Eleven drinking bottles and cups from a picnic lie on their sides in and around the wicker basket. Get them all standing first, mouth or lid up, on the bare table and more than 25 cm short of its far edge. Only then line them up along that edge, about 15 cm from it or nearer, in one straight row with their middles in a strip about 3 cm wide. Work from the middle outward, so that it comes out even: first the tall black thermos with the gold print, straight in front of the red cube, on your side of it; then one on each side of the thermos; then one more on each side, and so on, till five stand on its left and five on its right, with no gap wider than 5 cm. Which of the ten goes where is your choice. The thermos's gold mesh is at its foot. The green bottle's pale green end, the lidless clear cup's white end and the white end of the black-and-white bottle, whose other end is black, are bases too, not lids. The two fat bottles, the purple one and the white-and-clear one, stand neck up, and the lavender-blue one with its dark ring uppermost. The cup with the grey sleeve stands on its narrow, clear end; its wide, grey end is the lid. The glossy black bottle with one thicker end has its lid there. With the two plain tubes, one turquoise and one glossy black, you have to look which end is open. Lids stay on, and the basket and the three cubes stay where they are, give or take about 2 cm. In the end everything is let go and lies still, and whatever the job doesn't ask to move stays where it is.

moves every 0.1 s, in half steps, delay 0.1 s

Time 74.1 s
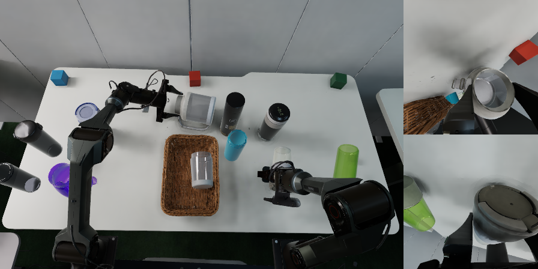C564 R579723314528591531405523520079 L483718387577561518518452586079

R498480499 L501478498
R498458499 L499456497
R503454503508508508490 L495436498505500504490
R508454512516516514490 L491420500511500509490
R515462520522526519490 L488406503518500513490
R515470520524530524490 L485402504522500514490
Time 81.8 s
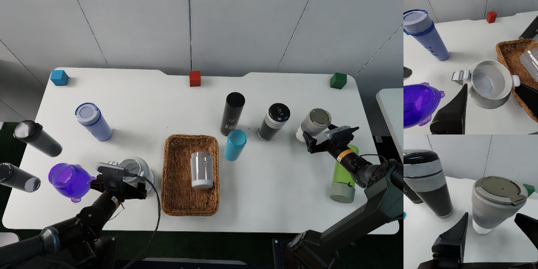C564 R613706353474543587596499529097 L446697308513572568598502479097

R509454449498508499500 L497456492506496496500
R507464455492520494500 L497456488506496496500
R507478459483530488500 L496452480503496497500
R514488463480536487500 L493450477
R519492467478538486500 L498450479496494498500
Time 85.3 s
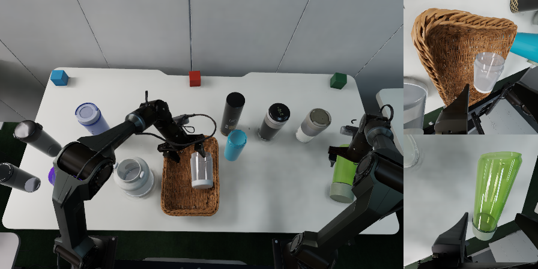C564 R636712317515596476590477464097 L496704325544585470589455502090

R508486508502504495500 L507482503
R508484508502502495500 L507482503
R508484508505502494500 L505482502
R508488506504502495500 L505482502
R506488505 L504486502
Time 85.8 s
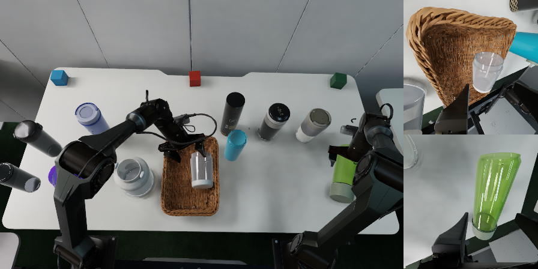C564 R637712318515596475590476463097 L497703325544584469589454503090

R505490504 L504490502
R503492503 L502492501
R501496503 L501494503
L499496502
hold
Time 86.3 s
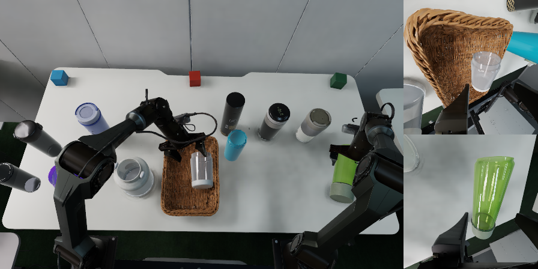C564 R637710318516596476589475463097 L497702325545583468588453502090

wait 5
R502520496500498500500
R503536493500496500500
R501536492
R500544485
R500544480
R501544478
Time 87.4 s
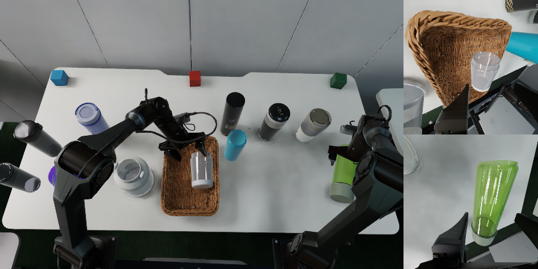C564 R638714319518596479590475464097 L497702326545583469588453502090

R502538481
R502534481
R502530481
R500532480
R500532480
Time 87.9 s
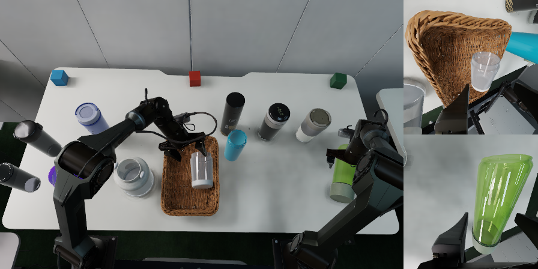C564 R639719318518596479590475464097 L497702326545583469588453502090

R500530480
R500528480
R499522482
R497518481
R497516483
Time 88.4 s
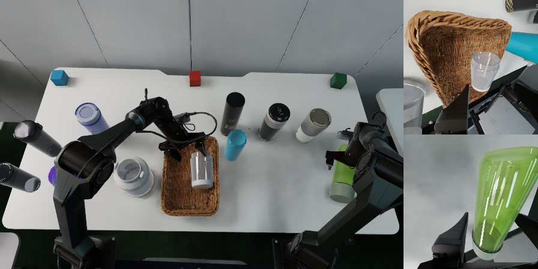C564 R639721318518596479590475464097 L497702326545583469588453502090

R497516483
R497514483495502502460
R497514483495502502460
R498512486497500503460
R498510490497500503460
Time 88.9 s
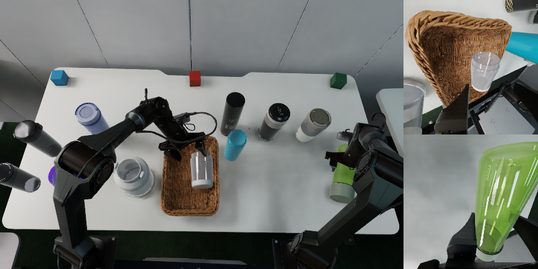C564 R639722317518596478590475464072 L497702326545583469588453502090

R498508490497500503460
R497508488497500503460
R498508490
R498508490
R498508490
R498508490
R498508490
R498508490
R498508490
R498508490
R498478495500500500490
R501446498503500499490
R509430509518502495490
R519416522533502490490
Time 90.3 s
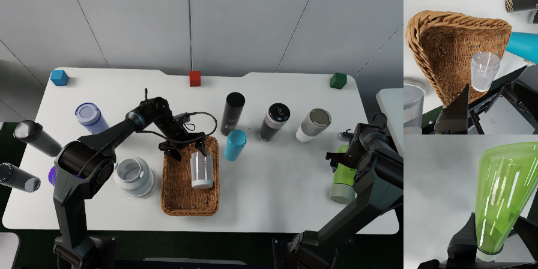C564 R639720316518596478590475464071 L497702326545583469588453502090

R527418538545502487490
R529426548550502485490
R529434557551500483490
R530436560552500482490
R531438562552498482490
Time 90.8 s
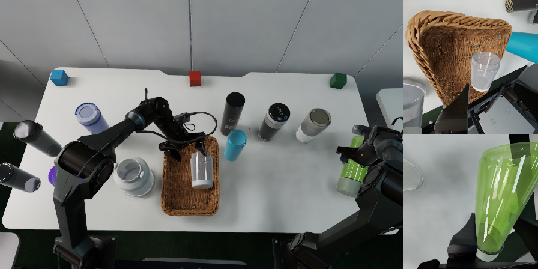C564 R643710320524597500587479456071 L497702326545583469588453502090

R533438563553498480490
R532438565554500478490
R532438565554500478490
R534438566554500476490
R534436566553502473490
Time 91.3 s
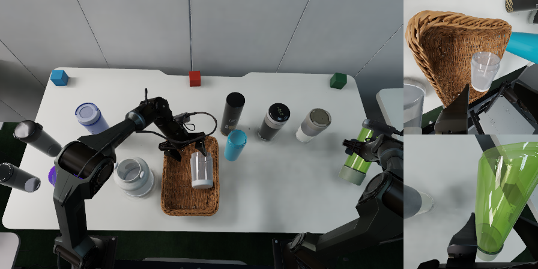C564 R649704330534589530584485448071 L497702326545583469588453502090

R534436566554504472490
R534436566552504471490
R536438566553506469490
R536442566551508468490
R535450564550512467490
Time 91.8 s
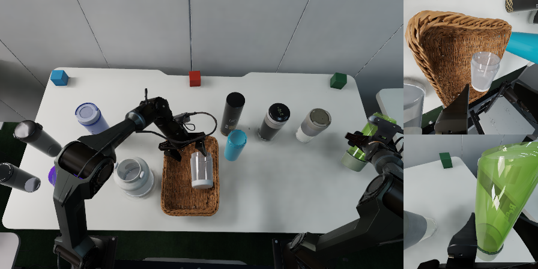C564 R654699339547570553581490442071 L497702326545583469588453502090

R531452562548514467490
R528456565549512465490
R529458563549514465490
R527462562549516465490
R523464561550518466490
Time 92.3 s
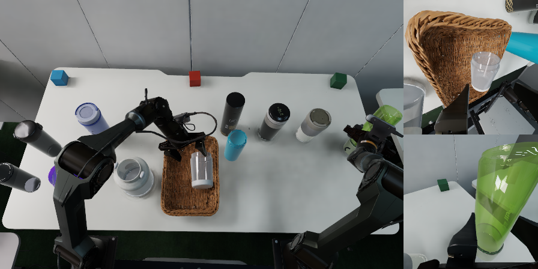C564 R660700348563545563573493432071 L497702326545583469588453502090

R519466556550520466490
R516462553552520466490
R512470538540514474490
R508478526527508484490
R503484519516502489490
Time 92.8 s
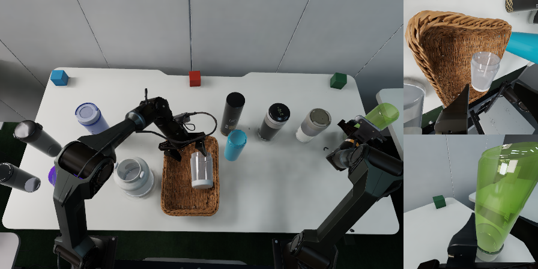C564 R662703355576519563564498423071 L497702326545583469588453502090

R503486517512502492490
R502490516509500495490
R500494515506500496490
R498500514505500498490
R496500514
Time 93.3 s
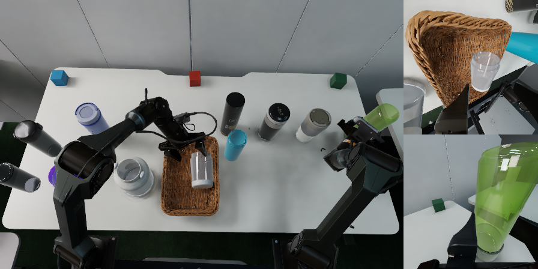C564 R663703356577513562563500422071 L497702326545583469588453502090

R496504514
R497508512
R497508512
R495506511
R494506513
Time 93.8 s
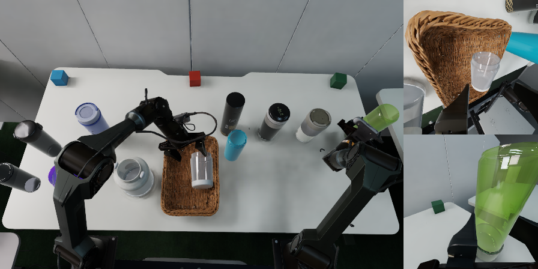C564 R664704356578511562563501422071 L497702326545583469588453502090

R494506513
R494506513
R492506512
R494506508
R495506506
R495506506
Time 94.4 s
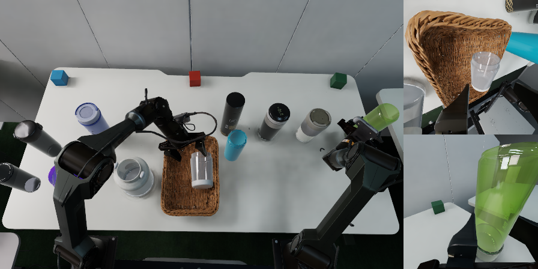C564 R664704357578511562562501422071 L497702326545583469588453502090

R496506505
R497506503
R497506501
R496504500
R496504500 L508526492502502501500
R497506501 L517548486504504500500
R497504501 L516546489504504500500
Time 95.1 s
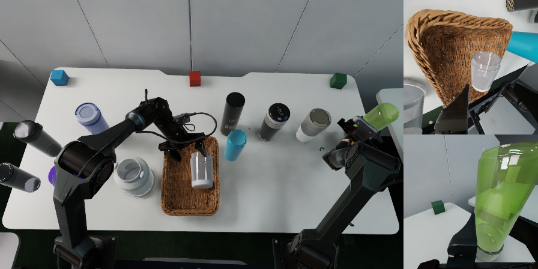C564 R664704357578511562562501422071 L497703325545583468588453502090

R497504501 L523548488
R497504501 L525546489
R497502501 L526546485
L521538487
L517534490
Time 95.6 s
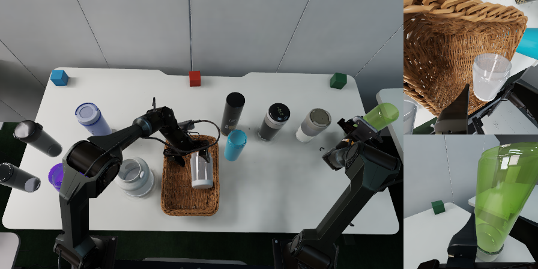C564 R664704357578511562562501422071 L500711323545584469588453499090

L514530493
L514528493
L514528493
L512526492
L512526492
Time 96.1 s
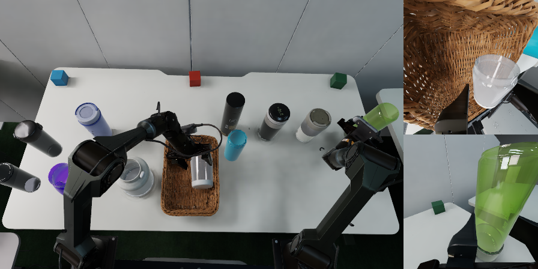C564 R664704357578511562562501422071 L503714322545584470588453499090

L513526490
L510522493
L507516494
L506512496
L505512498
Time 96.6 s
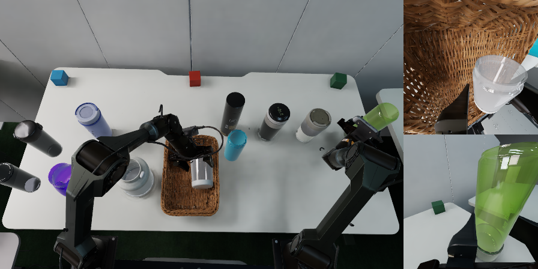C564 R664704357578511562562501422071 L504717321545584470588453499090

L503512497
L503512497499498502460
L503508497500500500460
L501506498500500500460
L501506498499500502460
L501506498499500502460
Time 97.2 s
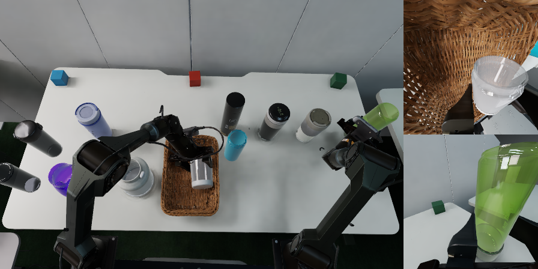C564 R664704357578511562562501422071 L504717321545584470588453500079

L501504498
L501504498
L501504498
L501504498
L501504498
L499504497
hold
L498504499
L497474497
L497446497
L495430502508500501490
L493412506515502500490
L487410518529502500490
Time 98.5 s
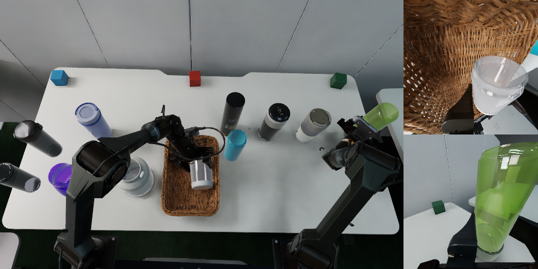C564 R664704357578511562562501422071 L504715320542586471589455499080

L479420528539502500490
L468432536548500501490
L464438547554500502490
L462436555556498501490
L463434558556498501490
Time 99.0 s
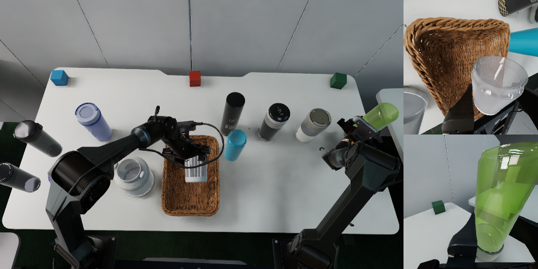C564 R664704357578511562562501422071 L498706324538592491591461486080

L462434560557498499490
L462432562559500500490
L461432564559500500490
L460430565560500498490
L460428565560500498490
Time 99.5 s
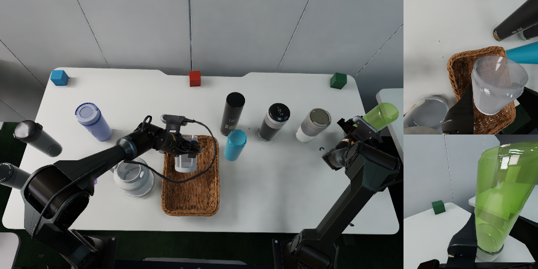C564 R664704357578511562562501422071 L490700332533592522592473472080

L459426567561502496490
L457424571562504495490
L457424573562504493490
L452428579563508491490
L449434580561510490490
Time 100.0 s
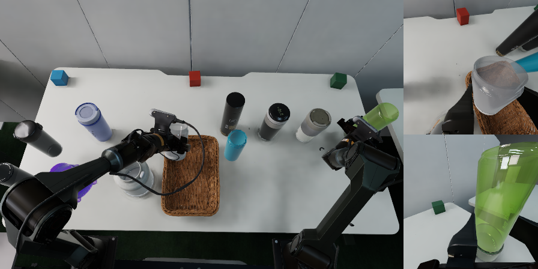C564 R664704357578511562562501422071 L481695341533581549591486461080

L448442582560518489490
L446448581556522488490
L450460578552530486490
L452472573546534485490
L457488562542538484490
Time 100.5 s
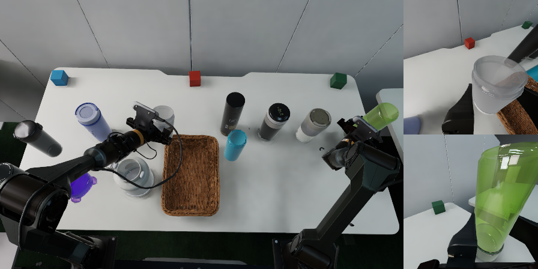C564 R664704357578511562562501422071 L469694355543562566585497447080

L459500554540542483490
L472512538537544481490
L481520527533544480490
L491520516529540478490
L496514509527536479490
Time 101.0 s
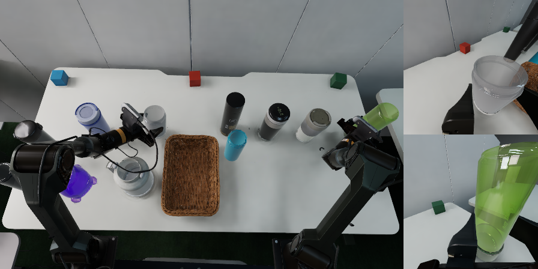C564 R664704357578511562562501422071 L462706362566547559568497427080

L497502507525528483490
L497494512521518487490
L498488514519508491490
L493494515513502495490
L492496512510500498490
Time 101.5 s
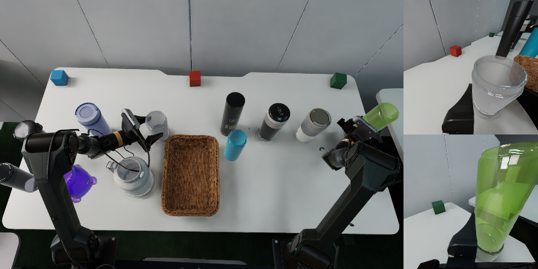C564 R664704357578511562562501422071 L463713361578535551555499417080

L490500513505496498490
L487506514
L485510513
L484510511
L484514511500496504490
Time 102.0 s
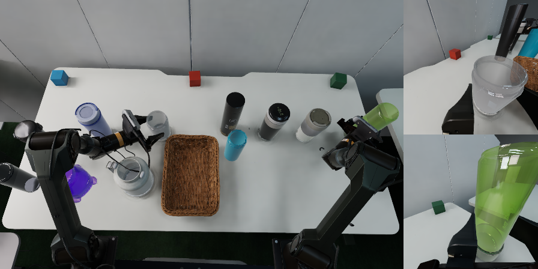C564 R664704357578511562562501422071 L464713362580531552554501416080

L483520510498496504490
L483520510498494505490
L482518507498494505490
L482518505497494507490
L482518507497494507490
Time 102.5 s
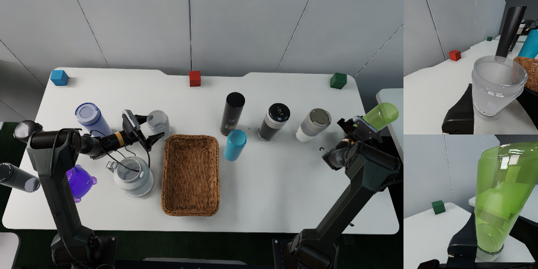C564 R664704357578511562562501422071 L464713362581529552554501416080

L482518507495494506490
L482518507495494506490
L482518505495494506490
L485518504497494507490
R500502500500500500525 L493510501498498504519
R498502499500500500525 L501500498500500500519
R494484493500500500521 L495492496497500501517
R498442486504502491500 L490470498
R497408481508504486500 L487454499
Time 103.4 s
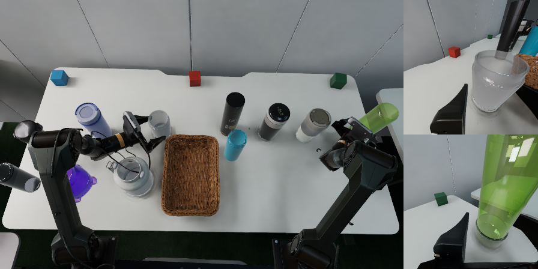C564 R660710357575519563564501423095 L464715361580532551554499416097

R498392479511504485500 L484446497507500499500
R495390472508498488500 L482440496507500499500
R493392466506492492500 L478438495
R484400458502482495500 L477430492
R483406451503474499500 L475426491
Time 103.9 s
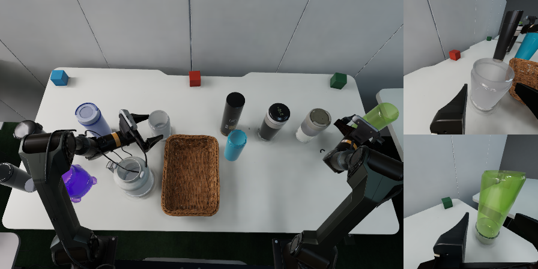C564 R655697353571520567568502427095 L462709360580531551554499416097

R471416452503474499500 L484422493507500503500
R460424458503474499500 L491420496510500507500
R447432467504478495500 L511426500511502509500
R442438474506480496500 L527432503509504509500
R439442479507482494500 L545446502508508508500
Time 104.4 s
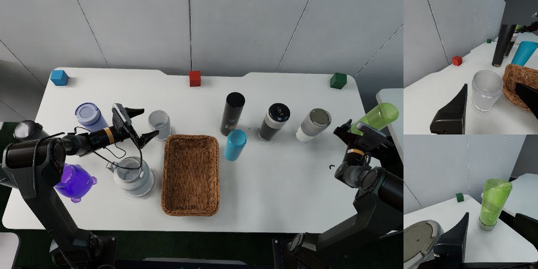C564 R644689345555528578581504441095 L461697359579532552554503416097

R437444485507482494500 L556454503506510505500
R432448490508482492500 L558458506505510502500
R432450491510482493500 L560462507505510502500
R431456493508482492500 L561462510505510502500
R431460493508482492500 L561464510506510501500
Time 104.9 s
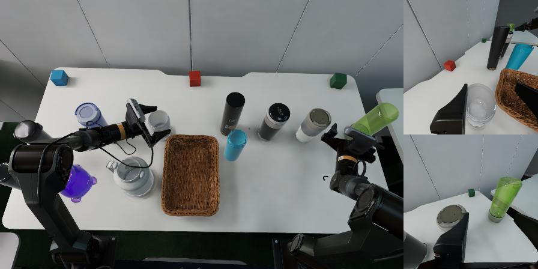C564 R628686341543532584588505453095 L473694358582535545547504412097

R430468495506482492500 L561466510504510500500
R430472495506480492500 L561470510504510500500
R429476497506480492500 L562478508503510499500
R430478500506480492500 L562480508503510499500
R429480501507480490500 L562480508503510499500
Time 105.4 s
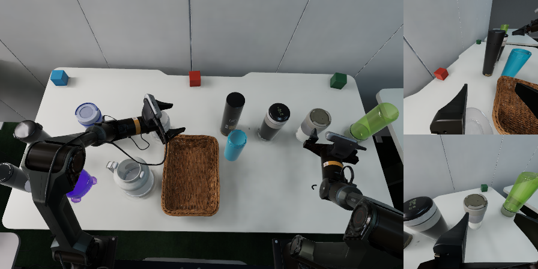C564 R610687339530537588594505466095 L486692359585536539541504409097

R434482501507480490500 L562480508503510499500
R436482502507480490500 L562480508503510499500
R435480504508480492500 L562482508501510498500
R435480508510480493500 L562482508502508496500
R434482510510480493500 L563482506502508496500
